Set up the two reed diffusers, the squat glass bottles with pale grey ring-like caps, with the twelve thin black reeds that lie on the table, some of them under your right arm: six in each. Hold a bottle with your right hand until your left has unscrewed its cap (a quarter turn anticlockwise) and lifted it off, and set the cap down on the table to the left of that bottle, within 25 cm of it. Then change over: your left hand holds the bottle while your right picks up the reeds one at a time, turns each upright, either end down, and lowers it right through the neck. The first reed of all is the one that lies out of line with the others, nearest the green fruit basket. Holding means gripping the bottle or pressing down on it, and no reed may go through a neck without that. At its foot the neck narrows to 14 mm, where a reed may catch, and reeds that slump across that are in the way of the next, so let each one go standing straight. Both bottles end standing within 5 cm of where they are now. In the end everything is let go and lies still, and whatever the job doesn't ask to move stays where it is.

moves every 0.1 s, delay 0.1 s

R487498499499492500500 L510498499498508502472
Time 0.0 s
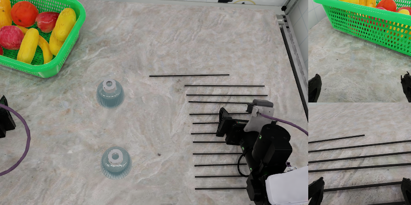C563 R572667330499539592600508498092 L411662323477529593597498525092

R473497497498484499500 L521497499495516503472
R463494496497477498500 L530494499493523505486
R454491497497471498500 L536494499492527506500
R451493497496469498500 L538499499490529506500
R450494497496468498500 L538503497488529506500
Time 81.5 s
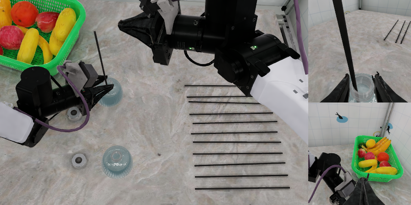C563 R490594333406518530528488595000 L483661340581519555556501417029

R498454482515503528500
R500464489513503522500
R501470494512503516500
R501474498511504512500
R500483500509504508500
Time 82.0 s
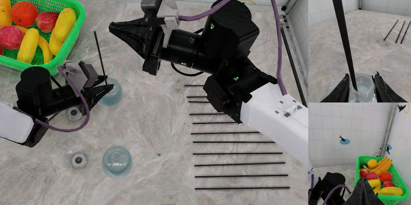C563 R488590329405497530530487595000 L483661340581519555556501417029

R499492501506504506500
R500496503504504504500
R500497503503503503500
R500497502503503503500
R500497502503503503500
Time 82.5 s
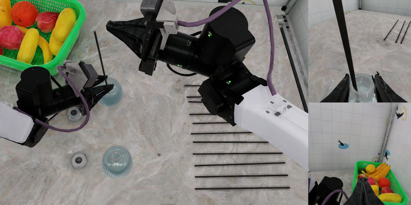C563 R487592330405493530530486594000 L483661340581519555556501417029

R500497501503503503500
R501495501503503503500
R502492500503504503500
R502491499503504502500
R502491499503504502500
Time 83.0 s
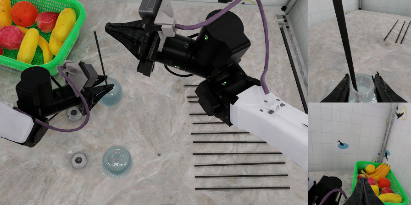C563 R486593331405492530531486594000 L483661340581519555556501417029

R503491499503503502500
R503491499503503502500
R503491500503503502500
R503491500502503502500
R503491500502503502500
R503491500502503502500
R503492500502503502500
R503492500502503502500
R503492500502503502500
R509501502501503494511
R516510504499503487511
R521517506497503480508
R525515505497502477500
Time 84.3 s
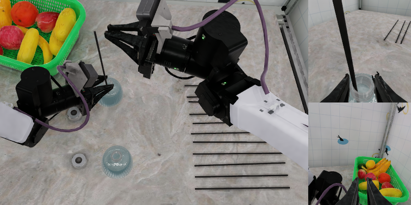C563 R488600333405503532531487594010 L483661340581519555556501417029

R525509501499500477500
R525510496499497476500
R525514494498496475500
R527517494497496474500
R527523495495496473500
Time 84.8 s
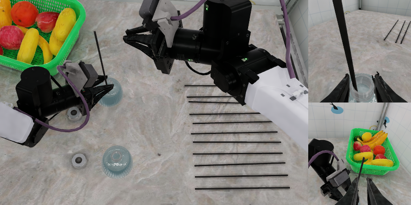C563 R496606337411531533528481594010 L483661340581519555556501417029

R527531497493497471500
R529538499492498470500
R531538499492499469500
R533535499492499469500
R533531499493499469500
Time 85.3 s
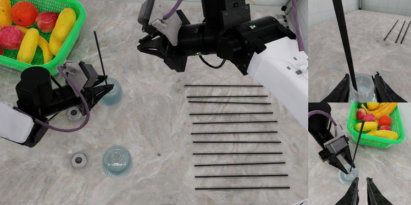C563 R503618340425560527519481596010 L483661340581519555556501417029

R535530498493499470500
R536531497492499470500
R539533498492498472500
R541535499492497474500
R541533499493496477500
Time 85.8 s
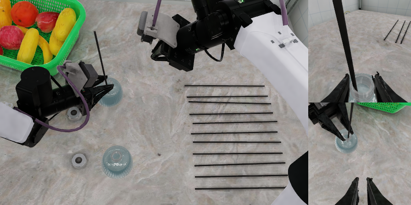C563 R512632343448583521512482598010 L483661340581519555556501417029

R540531500493496478500
R539529501494495479500
R537527501494495480500
R538528500493495480500
R538528500493495480500
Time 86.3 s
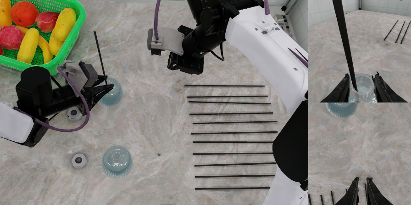C563 R522645347466593515506486599010 L483661340581519555556501417029

R537526500493495481500
R537527501492494480500
R537527502492494480500
R535526501492495480500
R528515496493496485500
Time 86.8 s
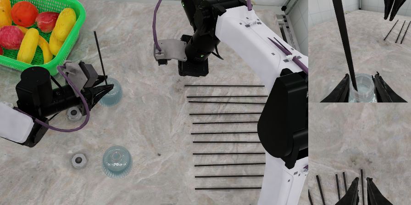C563 R533661351488599508499491600010 L483661340581519555556501417029

R521511496495497489500
R516508497496497493500
R513510499496498494500
R512512500496498495500
R510510501497498496500
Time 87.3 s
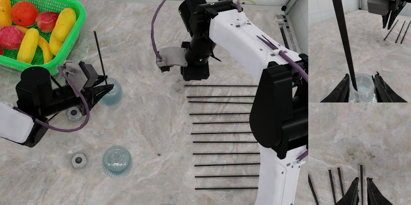C563 R536668352496600505497495600010 L483661340581519555556501417029

R509505502499498497500
R509503502499498497500
R509504501499498497500
R510506500497498497500
R510506499497499497500
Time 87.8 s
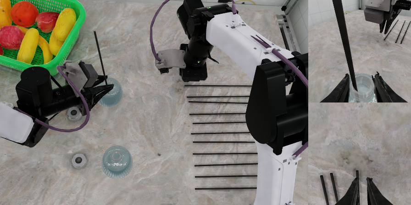C563 R536671354496600506496494600010 L483661340581519555556501417029

R510503498497499497500
R509499498498499497500
R508497497498498497500
R508497496498498497500
R508497496498498497500
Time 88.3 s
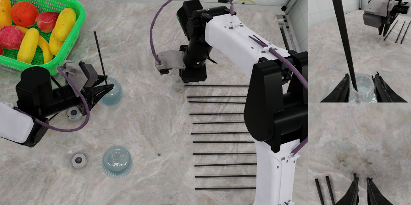C563 R536673355496600505496494600010 L483661340581519555556501417029

R508497496497499498500
R508497495497499498500
R508497495497499497500
R509497495497499497500
R509497495497499497500
R508497495497499497500
R508497495497499497500
R508497495497499497500
R514503490494499497517
R519510486492500496517
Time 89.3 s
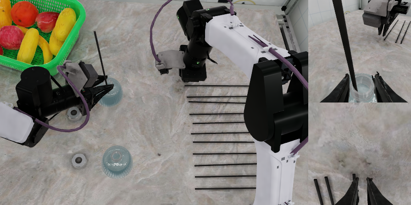C563 R537673355496600506496494600019 L483661340581519555556501417029

R518514484491500496509
R514518482490499496500
R510519481489498496500
R508518482490498496500
R508514483491498497500
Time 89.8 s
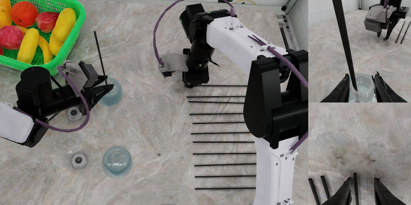C563 R540677354498600502497498600027 L483661340581519555556501417029

R508513483491498497500
R508513483491498497495
R508513483491498497495
R508513484491499497493
R507512485492499497493
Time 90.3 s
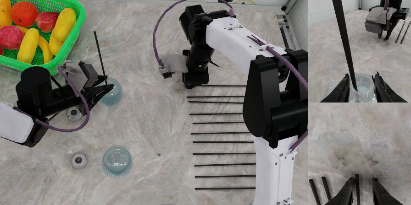C563 R540678354499600501497499600021 L483661340581519555556501417029

R507512485492499497493
R507512485492499497493
R508513484492499497493
R508513485492499497495
R507512485492499497495
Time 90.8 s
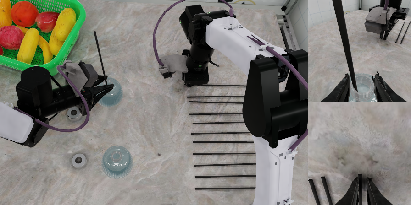C563 R540678354499600501497499600008 L483661340581519555556501417029

R507512485492499497495
R507512484492499497495
R507512484492499497500
R507512484492499497500
R507512484492499497500
R505500487494498498506
R502487489495498498500
R500476492497498499500
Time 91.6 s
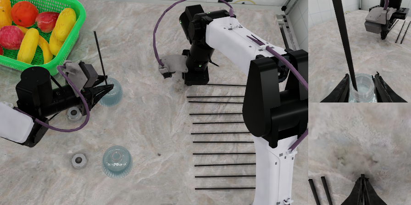C563 R540678354499600501497499600003 L483661340581519555556501417029

R498464495499498499500
R488448496502499505500
R478436493503499509500
R466426489503500516500
R468435487503500515500
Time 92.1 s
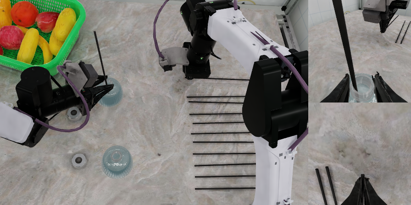C563 R537668355496600502496498600003 L483661340581519555556501417029

R461429485504501519500
R458427482504502522500
R466438485503502519500
R462431484504502521500
R459425482505502524500
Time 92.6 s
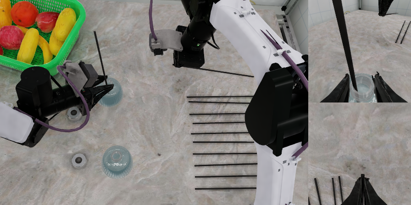C563 R526654354479598506498494600003 L483661340581519555556501417029

R466435483504501520500
R463428481506501523500
R462423480507501526500
R470434482505501522500
R467428482507501525500
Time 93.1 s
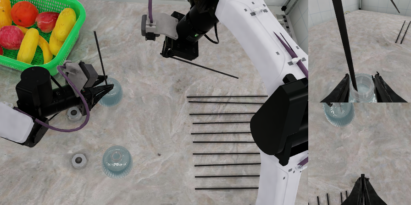C563 R515636350458590510503491599003 L483661340581519555556501417029

R465426483508501527500
R471436486508501523500
R469432482509500525500
R470432480509500528500
R467428478509500531500
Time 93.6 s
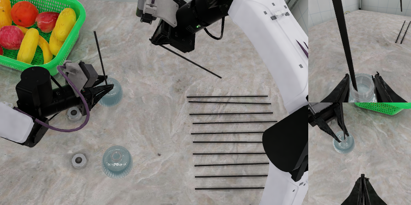C563 R507622348440579516510487599003 L483661340581519555556501417029

R467424477511500533500
R474434482510499527500
R475434481511499527500
R476435481511499529500
R476434476512499532500
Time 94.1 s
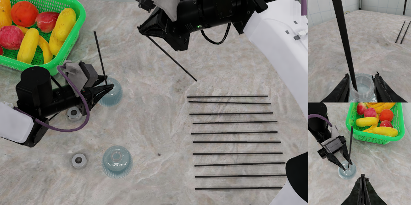C563 R500609343423560523519486597003 L483661340581519555556501417029

R476429474514499533500
R478425475516499534500
R480427475516498534500
R482431475516498533500
R484435475516498532500
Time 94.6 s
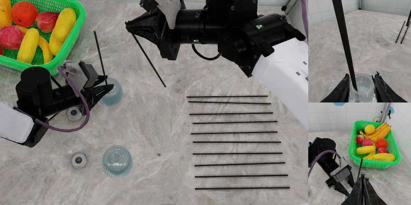C563 R494599337410533530528488595003 L483661340581519555556501417029

R486436473516499531500
R491441473517499531500
R496445474517500530500
R498455483516501524500
R498462490514501518500
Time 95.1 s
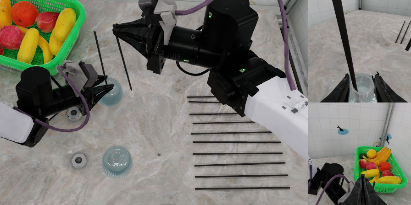C563 R489595331405509531530491595003 L483661340581519555556501417029

R498466493513501514500
R498475495511501510500
R497484496508501508500
R497489497507501506500
R497490497506501505500
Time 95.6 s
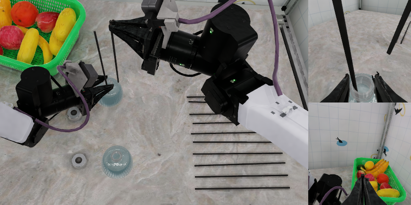C563 R488593331405497532532487594003 L483661340581519555556501417029

R498489497506501505500
R498489497506500505500
R499489497506500505500
R499487496505500505500
R500484494505500505500
